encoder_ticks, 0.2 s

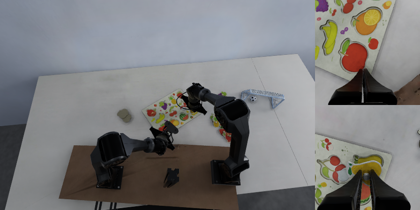R joints 22 115 -70 -10 45 72, 346 -174 43, 10 -10 -99, -68 -73 0, 11. L joints -64 105 -46 53 31 -71, 198 8 19, 46 -9 -88, -65 -71 -27, 0. Camera -98 40 976, 46 -1 -89, -3 -100 -1
2303,3356,1256,1939,2558,2862,11,1325,3241,1528,2651,2403,1244,0

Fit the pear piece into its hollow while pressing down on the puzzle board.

2298,3366,1258,1935,2556,2860,0,1328,3252,1543,2646,2395,1242,0
